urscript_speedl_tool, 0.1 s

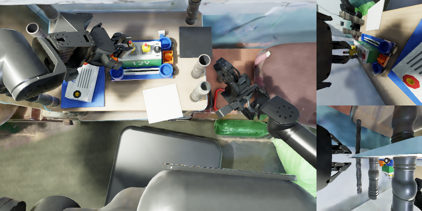R 229 724 271, -61 0 79, 0 -100 0, 28. L -94 576 276, 63 68 39, -47 -6 88, 25. Camera 730, 0 99 16, 100 0 0

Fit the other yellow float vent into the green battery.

speedl(in_tool([0.000, 0.000, 0.000, 0.00, 0.00, 0.00]), a=5) # right
rq_move(187) # right
speedl(in_tool([0.012, 0.004, 0.007, 0.50, -0.06, 0.46]), a=5) # left
rq_move(221) # left
